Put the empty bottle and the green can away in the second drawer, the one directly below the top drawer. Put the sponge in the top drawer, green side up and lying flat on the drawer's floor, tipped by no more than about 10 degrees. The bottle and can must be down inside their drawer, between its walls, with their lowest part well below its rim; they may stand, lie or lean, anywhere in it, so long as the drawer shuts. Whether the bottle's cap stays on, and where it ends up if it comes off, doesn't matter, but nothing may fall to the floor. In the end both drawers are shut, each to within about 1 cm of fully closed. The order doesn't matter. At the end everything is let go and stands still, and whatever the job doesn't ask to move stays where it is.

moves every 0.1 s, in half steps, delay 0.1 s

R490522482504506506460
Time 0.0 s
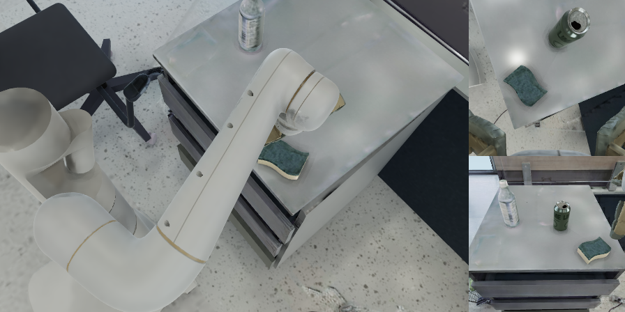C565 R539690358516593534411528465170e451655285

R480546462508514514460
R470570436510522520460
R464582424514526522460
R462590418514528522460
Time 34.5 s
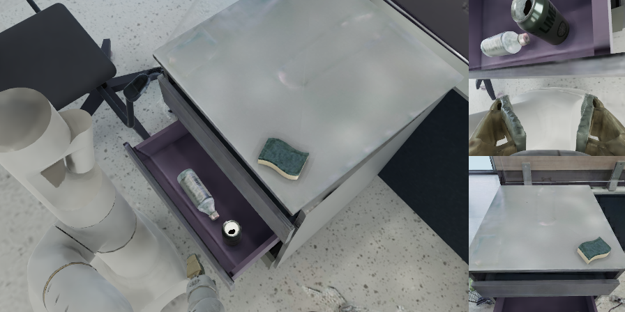C565 R478830307492577563451442565092e455688247

R498538506
R496512504
hold
hold
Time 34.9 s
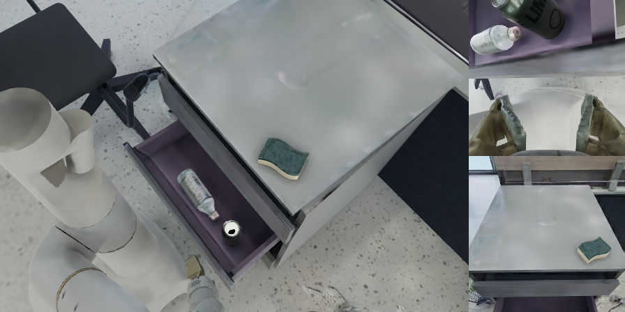C565 R477835308492577564451441565092e460694245

R524502518500502496460
R546502534498506490460
R562498552498506484460
R568496560500506482460
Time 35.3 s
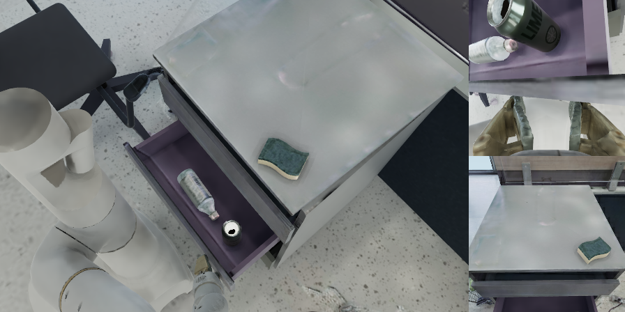C565 R485836312499578562451446568047e464694247

R580492572500504480460
R580494572500506480470
R576496568500506480488
R572496566500506482500
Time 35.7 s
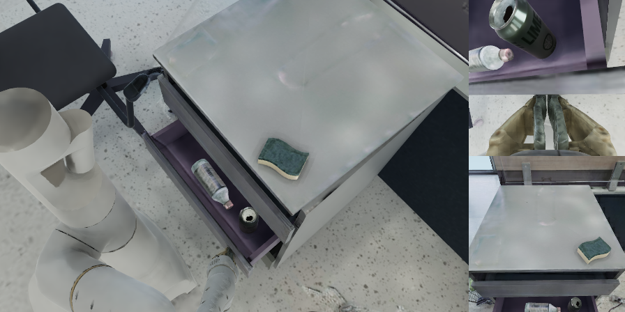C565 R501836324514578561446454571000e473695252

R566496560498504484500
R558496554498504486500
R542496542500502492500
R530498532
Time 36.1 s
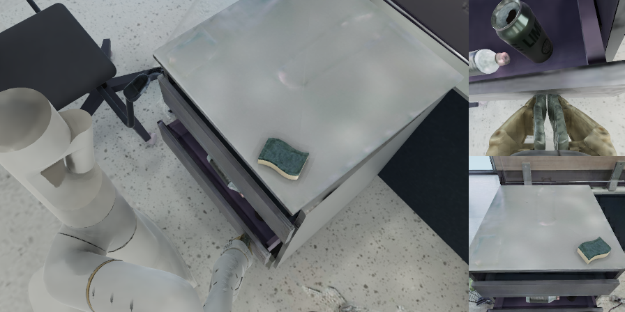C565 R513835334524577559445461573000e482696258

R524500524
R526498522
R528496524
R530496524
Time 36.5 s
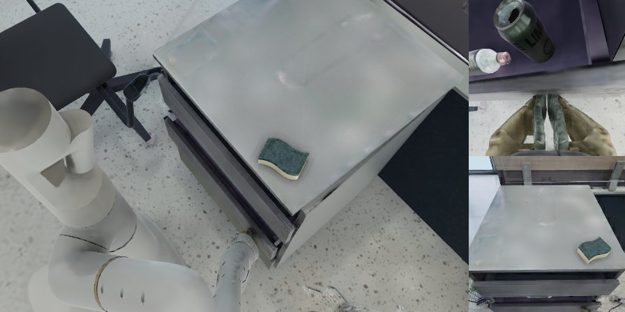C565 R517836338523577559445460573000e487697262

R520496516
R510498508
hold
hold
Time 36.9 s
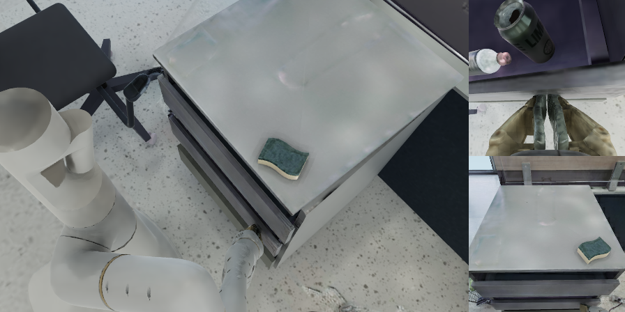C565 R520836340524577560444460573000e485696261

hold
R490470490506498496500
R480440476512494494500
R492404464516492488500
R506380464520492484500
R512368466520492478500
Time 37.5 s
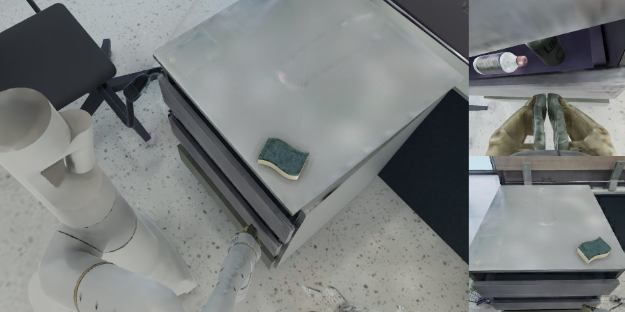C565 R517818337523568570436456563000e467694251

R508366468518490474500
R504364478512492472500
R502366484508494470500
R496364494504496468500
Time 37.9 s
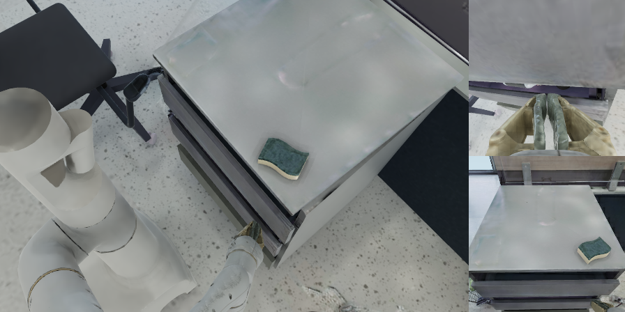C565 R519791333529555578423465554000e440690244

R496366500500498466500
R492370512492502466500
R494376520486506466500
R492406526482506472500
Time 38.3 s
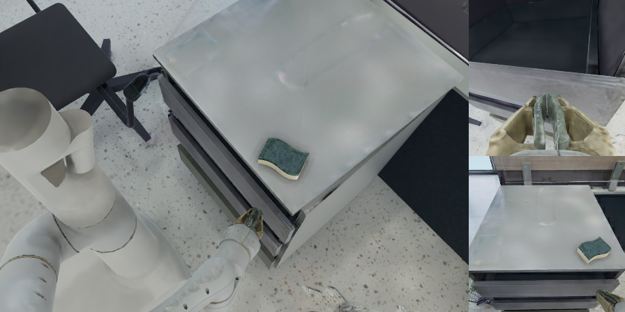C565 R519764336543549576418486555000e421681249

R494434526484506478500
R492468516490504488500
R492492504
R494504498
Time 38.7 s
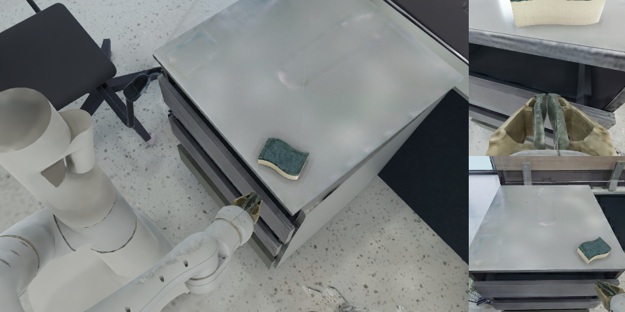C565 R519755339550549571419499558000e411672258

R496504500
R496504500
R496504500
hold
hold
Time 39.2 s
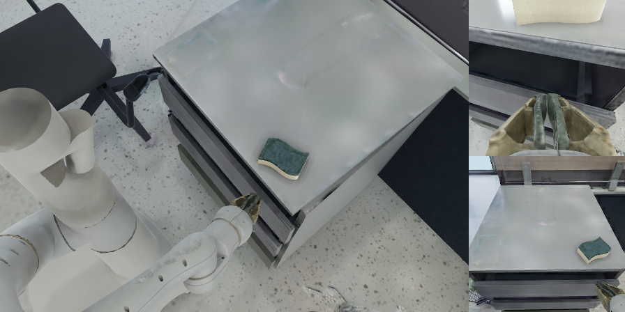C565 R518756339550549571419499558000e414672259

hold
R520516516
R542530534498500502500
R548538548496496502500
R548538550496494500500
R540538544
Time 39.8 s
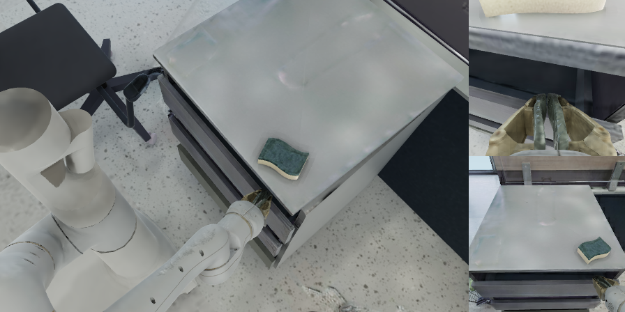C565 R528762345551551570420499559000e428671259

R534536540498496502500
R528532530496498504500
R524528528
R510520516
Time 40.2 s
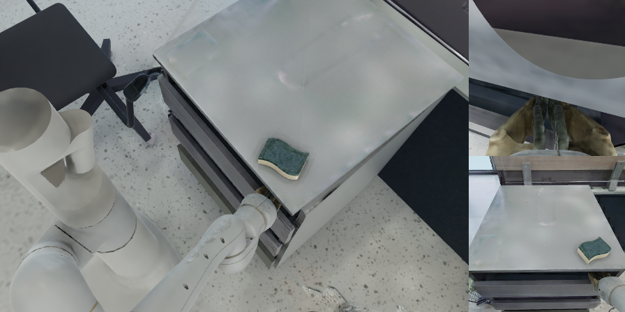C565 R535769351550552569419499559000e442671262

R496516504496498502500
R480512486492494506500
R466512474488490508500
R454512460484486508500
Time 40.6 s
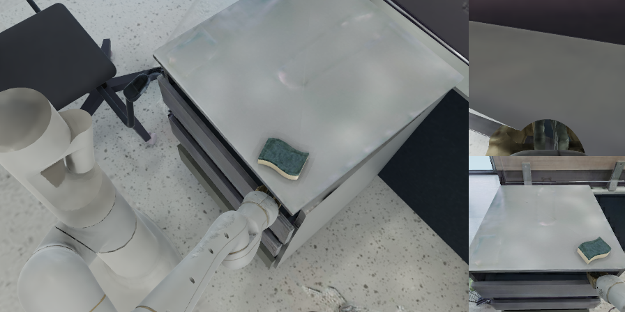C565 R532769351545556569417498556000e442669264

R446512452480482510500
R438510442476474512500
R434508436472468510500
R432506432474470508500
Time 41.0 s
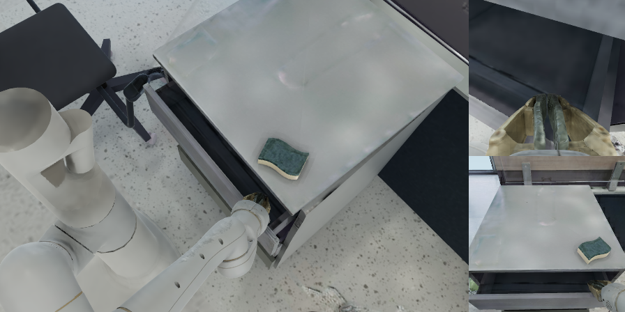C565 R520770341527570566408499539000e433665265

R432504434476472508500
R432504434480474506500
R432502436486478502500
R440502442490484502500
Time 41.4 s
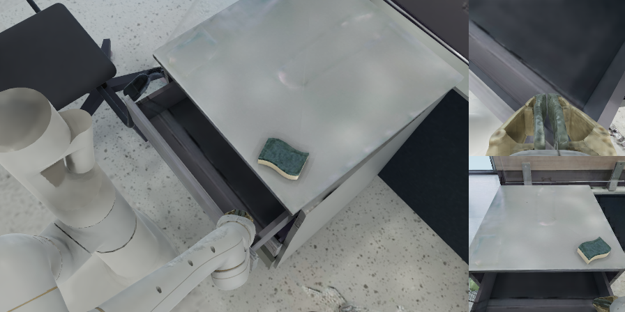C565 R506770330512579560402500520000e424663267

R446504450492486502500
R468506472496492502500
R488506488
R496502496
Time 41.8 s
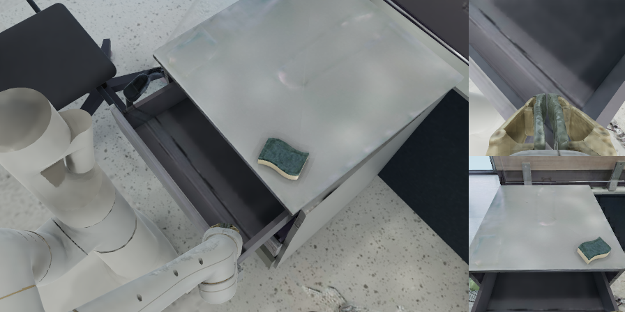C565 R499770324508581558401499514000e418661268

hold
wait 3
R506468502498500502540
R512434506498500502540
R532400504492510510540
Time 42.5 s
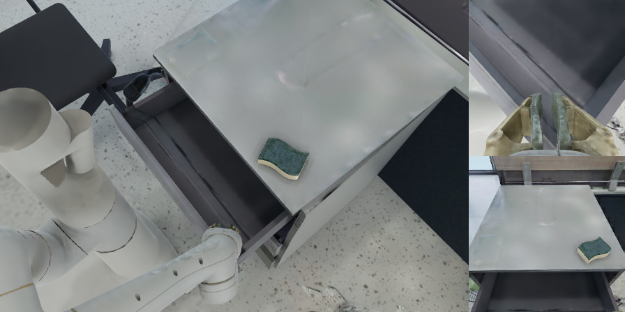C565 R499767323506582557401497514021e417661269

R546382498488520520540
R554376506482520518540
R552380514480520514540
R556390538478516510540
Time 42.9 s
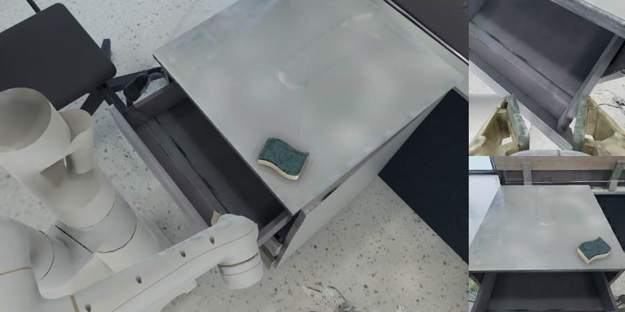C565 R507742322500589546407484532090e420657274

R562398554478514506540
R570410582478508502540
R576422596478506498531
R575440610480502494516
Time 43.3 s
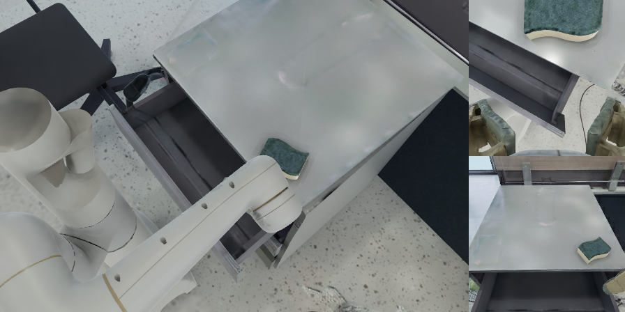C565 R520723333500596528411488545148e436657278

R571452614478502492505
R552468600482500492500
R538482586488498492500
R520492546494498496500
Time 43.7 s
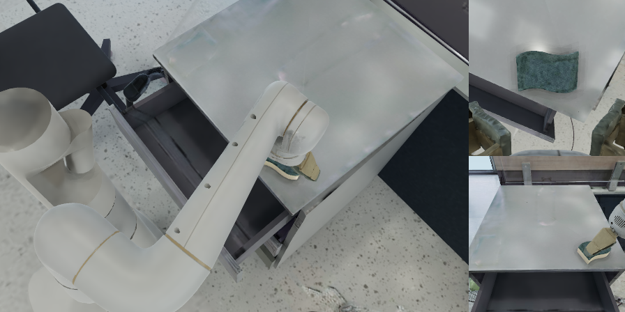C565 R532716350507599513412500548153e454658284

R504496524
R500496508
R500496506
R500496506
R500496506
R500498504
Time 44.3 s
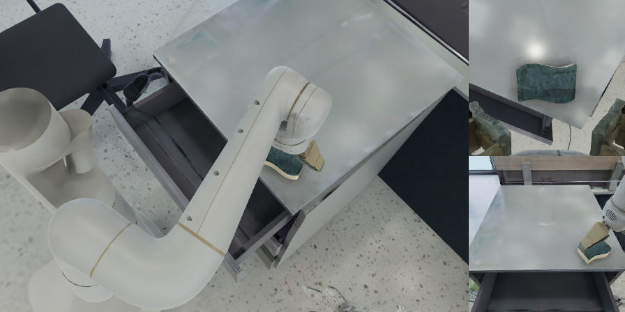C565 R533716353507599513412500547153e458659286

hold
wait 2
R502524504
R504546506
R502564504
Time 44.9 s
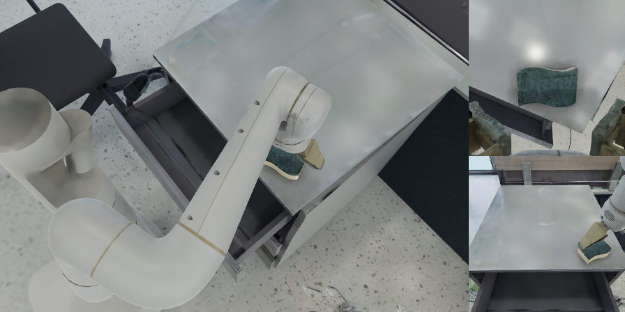C565 R533720354507599514412500547153e459659286

R502568504
R502562504
R502554502
R500530500
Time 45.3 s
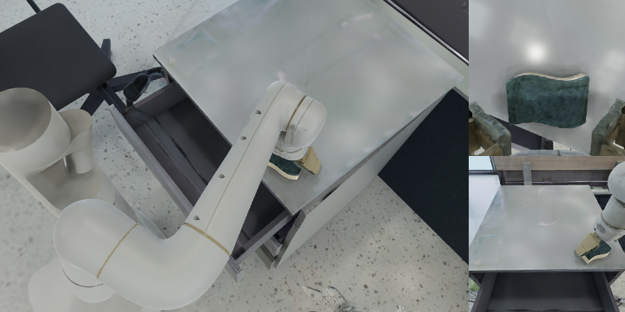C565 R534731356507599514412500547153e461660286

R498512496
R500502498
hold
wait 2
R500502498498502500460
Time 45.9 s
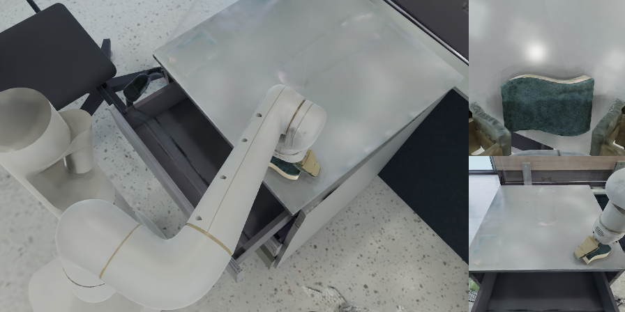C565 R534732356507599513412500547153e461660286

R500502498498500500460
R498502500500500500460
R498502500500500500460
R500500500500500500460
